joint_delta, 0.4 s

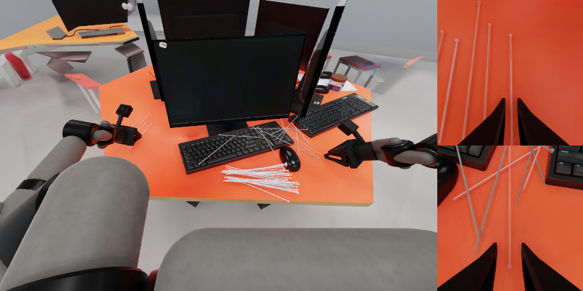R joints -68 77 -94 -91 64 -2 -23, 459 -334 23, 53 42 -74, 62 -79 -1, 26. L joints 1 58 13 -108 43 47 -22, 568 401 14, 69 -20 -70, -27 -96 1, 13. Torso joints 487. Base. Camera 64 61 476, 70 1 -72, 1 -100 -1

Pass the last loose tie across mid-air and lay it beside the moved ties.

R514492500508500490506498 L500510522482517528503502 B500500500
